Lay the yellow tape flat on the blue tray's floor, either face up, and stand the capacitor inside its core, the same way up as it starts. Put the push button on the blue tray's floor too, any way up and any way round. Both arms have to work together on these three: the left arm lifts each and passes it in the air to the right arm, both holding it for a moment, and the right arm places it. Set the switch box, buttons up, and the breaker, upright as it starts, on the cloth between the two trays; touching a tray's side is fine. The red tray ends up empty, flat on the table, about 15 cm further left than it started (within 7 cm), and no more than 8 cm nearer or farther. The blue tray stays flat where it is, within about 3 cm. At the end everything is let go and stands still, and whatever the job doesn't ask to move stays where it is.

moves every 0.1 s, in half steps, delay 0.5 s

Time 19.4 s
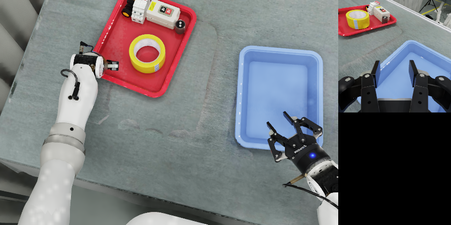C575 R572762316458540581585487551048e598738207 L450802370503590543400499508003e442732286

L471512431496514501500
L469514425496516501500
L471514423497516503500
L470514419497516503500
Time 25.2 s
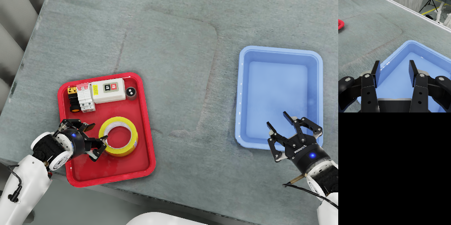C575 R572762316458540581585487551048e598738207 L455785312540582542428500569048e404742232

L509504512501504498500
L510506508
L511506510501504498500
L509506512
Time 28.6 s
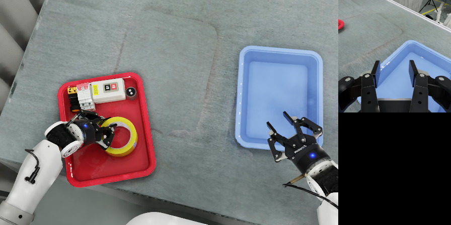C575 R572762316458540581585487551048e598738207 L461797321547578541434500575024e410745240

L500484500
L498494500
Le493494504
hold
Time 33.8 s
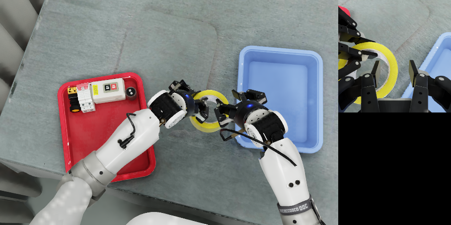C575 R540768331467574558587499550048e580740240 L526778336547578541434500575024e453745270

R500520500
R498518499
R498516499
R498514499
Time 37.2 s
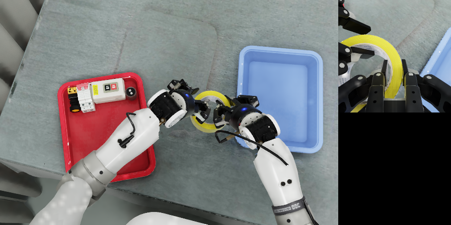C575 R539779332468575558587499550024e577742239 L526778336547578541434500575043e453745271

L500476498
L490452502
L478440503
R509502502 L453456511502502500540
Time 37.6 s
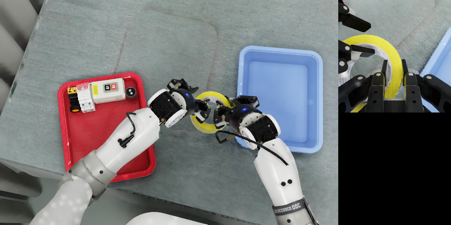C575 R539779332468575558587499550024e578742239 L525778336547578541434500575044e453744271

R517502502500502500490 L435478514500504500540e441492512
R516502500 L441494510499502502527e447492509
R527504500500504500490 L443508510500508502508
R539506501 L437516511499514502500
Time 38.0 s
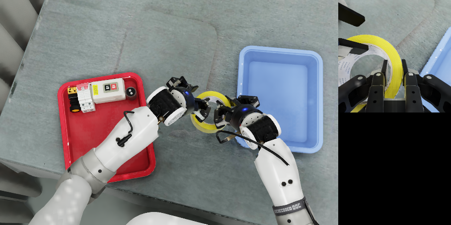C575 R539779332468575558587499550024e578742239 L524771336546579540435500576044e451744272

R548506501500504498490 L423524513497512505500
R531504501 L450518508499506502500
R535504502500504500490 L450522506499508502500
R548506503500504500490 L442528506497516503500
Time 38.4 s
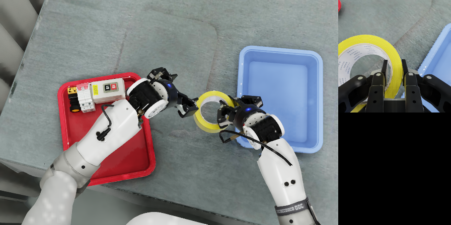C575 R542779332468575558587499549024e579741239 L514766338548578539437500578084e442742274

R562508501500506500490 L423532513497516505500
R539504501 L449520508499510502500
R539504501500504498490 L449518510499508504500
R548506503500504500490 L442524508499516502500
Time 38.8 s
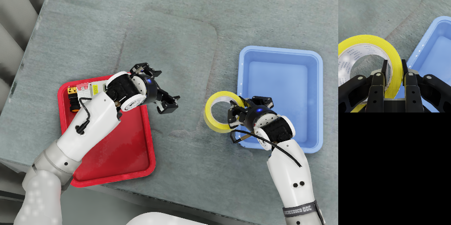C575 R549780332469575559588499547024e582741237 L503768340551579534444499583084e433740275

R563506503500506500490 L427526512497516505500
R542504502 L450518508497508505500
R540504503500504500490 L453516509499510502500e463464517
R548504503500506500490 L442522508499518502500e458454521
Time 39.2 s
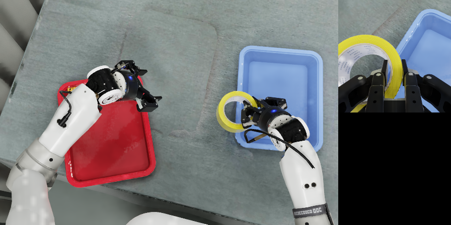C575 R559782332471575560590499545024e586739236 L492773341553580528454499589084e425737275

R560504502500508498490 L418524518500516508500
R537502501 L449516512501508504500
R532502503 L455514509499506504500
R532502503500502500490 L460516506499510502500e470424538
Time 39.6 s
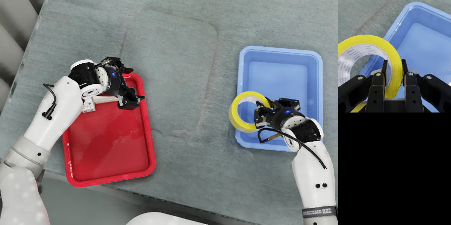C575 R568783333472575561591499542024e589737235 L481777343554581521463500593084e419733277

R533502502 L450510514501508506500
R525502502500504500490 L458504514501506506500
R521500503 L471504507501506504500e498452527
R517500502 L475504508500506502500
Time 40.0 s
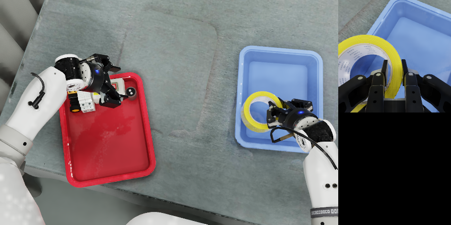C575 R577784333475575561592499539024e592736235 L471781344555582515473500596084e412724281

R515500503 L478502510
R513500501 L483502506500502502500
R513500501 L486504503500504502500
R513500501 L484504504
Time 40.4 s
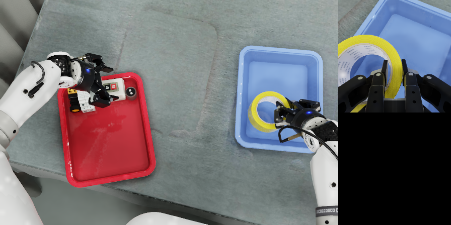C575 R583785333476575562593499537024e593734236 L464784345555583511479500598084e409712287

R513500501500502500490 L486502503500502502500
R509498502 L490504502e509482512
R505498503 L497502503e509486510
L499498504
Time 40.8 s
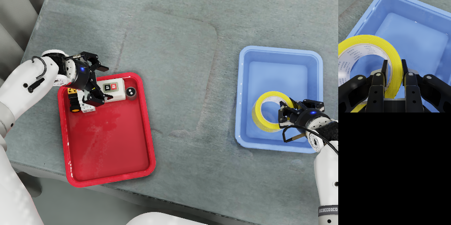C575 R585785333476575562593499537024e594734236 L460784346555583510482500598084e409707290

hold
hold
hold
R500510500 L498512499
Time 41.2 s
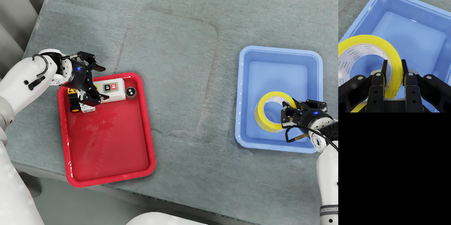C575 R587785333476575562593499536024e594733236 L458785346554583509484500599084e410704292

R500522500 L500522498
R498540499 L499542494
R496550499 L499554494
R495544497 L498554492e537524509
R498534499 L500546492e537520509
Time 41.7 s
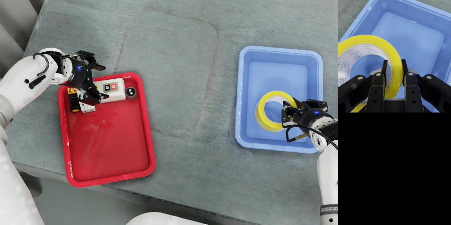C575 R587785333477575562593499536024e594733237 L458785347554583510484499599084e411703293

R498522500 L500526500
R496514499 L502514501
R496506499500500500522 L499512496498502500460
R498504499500500500522 L499508494498502500460
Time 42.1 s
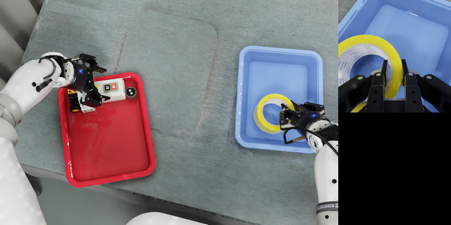C575 R588793333477574563593499536024e592734238 L458792347555583510483499599084e415707293

R498504499500500500517e506494501 L499504494498500500460
R499506496 L497504497500500500460
R503504497 L497504497500500500460
L497504497500500502460
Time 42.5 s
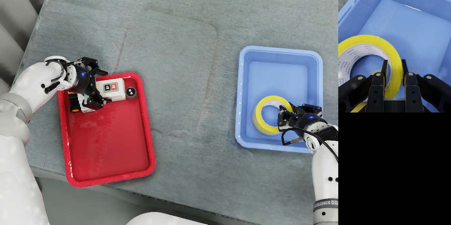C575 R588796333477574563593499536025e591734240 L458797347554583510484499599078e419709295

R500504498 L497504497
R499492496 L498490499
R501480498 L498476499
R503462497 L498450500
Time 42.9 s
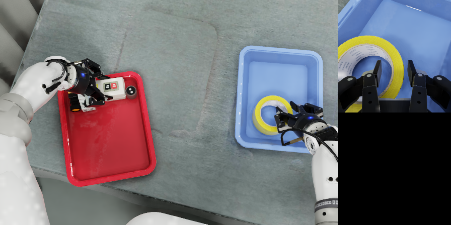C575 R587797333476574563593500536044e591733240 L458797347555583509484499599059e420710295

R503450497 L499432504e468442506
R503458497 L498440507e479446507
R504470499 L496456507
R501486498 L499478502
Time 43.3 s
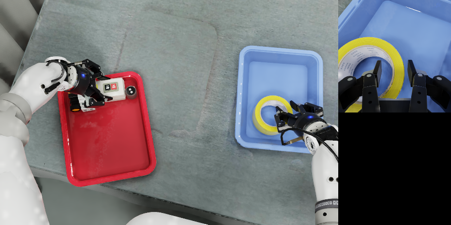C575 R587795333476574563593499536044e592733239 L458796346554584509485499599059e418708295

R501496498 L499492502
hold
hold
hold
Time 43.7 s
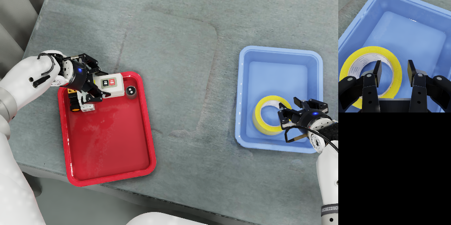C575 R587786333476574563593499536044e595732237 L458786346554584509484499599059e413699295

hold
hold
R497498497500496498511 L513500503500496498490
R492494494500492498511 L526500504500492498490
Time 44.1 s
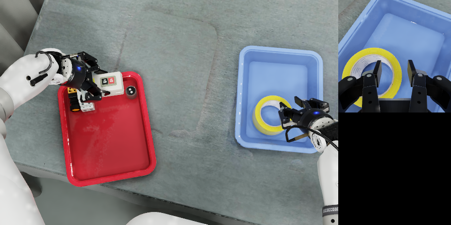C575 R587785333476574563593499536044e595732236 L458784346554584509484499599059e412698295

R482490486501484496506 L551502506500488500490
R476488479502478493500 L569504506498484500490
R484492483501484496500 L560502502500490498490
R484492483501484496500 L558504502500488498490
R476488479503478495500 L565506507498482500490
R476488477502476493500e528480489 L579506503498484499490
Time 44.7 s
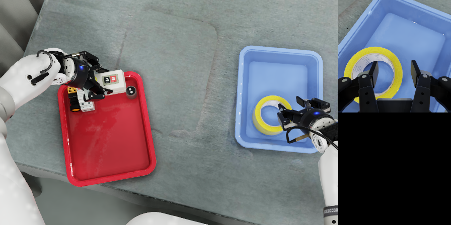C575 R586784332475574562592498540054e596732235 L461784348553584512479499598059e413698295

R476486477502478493500e529474491 L580504505500484498490
R479482480504478493500 L577506504500482500490
R476484479505476495500 L579506503500482498490
R476486479505476495500 L579506502498484499490
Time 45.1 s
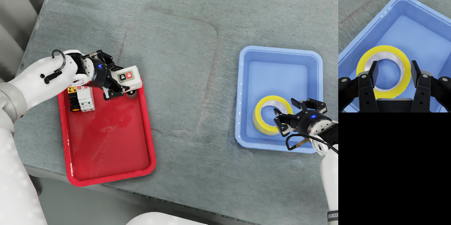C575 R582781329469574559585494552054e599731233 L472784350551584519467499594059e417699297

R476484479505478495500e524472498 L577506504498482500490
R476484479505478495500e529466499 L578504506500482500490
R478482477504474493500 L575514504500484498490
R473480476504472493500 L571520503500484498490
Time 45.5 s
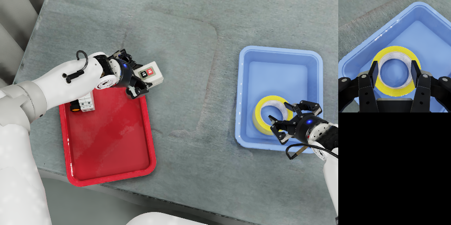C575 R577778324462574556575490565054e604727231 L488785353548584526454499589059e426702300

R477484481505478495500 L555520499498486500490
R477486481505480495500e522466505 L540528496498492500490
R476486479505478495500e524458506 L527536500
R484484483505478495500 L521536495498496499490
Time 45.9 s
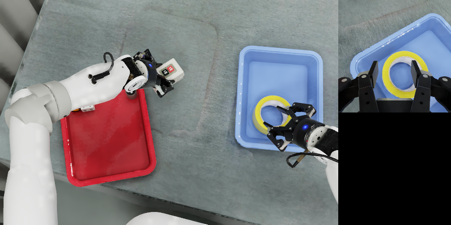C575 R572775319456573551563485576054e608722230 L502785355544583533442499581059e437705301

R489490490503488497500 L513522495
R489492490501490498500 L507518494
R489494488501488498500e513468509 L503518497
R487494491504488499500e515464511 L505518495
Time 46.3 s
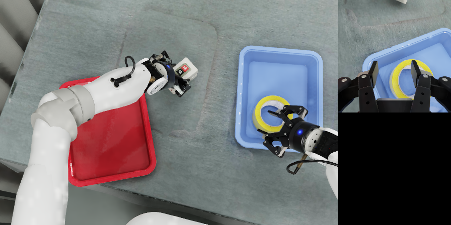C575 R566771315450573546549480585054e611718230 L512790356541584536435499576059e448710300

R494492493503490497500 L503516495
R492492492501492498500 L503516495
R494496493501494498500 L501512496
R494498493501494498500e509472510 L502510493
